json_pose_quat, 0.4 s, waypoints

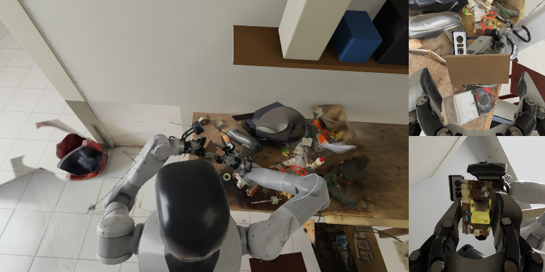R 426 -91 279, 42 82 38, -49 56 -66, 41. L 420 -77 289, 18 -91 -38, -85 -34 40, 108. Camera -96 -34 1243, 52 -1 -85, 0 -100 1
{"right": {"position": [0.426, -0.091, 0.279], "rotation": [0.823, -0.452, 0.321, 0.124], "gripper": 0.041}, "left": {"position": [0.420, -0.077, 0.289], "rotation": [0.439, 0.743, -0.372, 0.342], "gripper": 0.108}}

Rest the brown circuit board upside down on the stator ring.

{"right": {"rotation": [0.823, -0.453, 0.321, 0.124], "gripper": 0.000}, "left": {"position": [0.419, -0.080, 0.288], "rotation": [0.439, 0.743, -0.373, 0.341], "gripper": 0.103}}
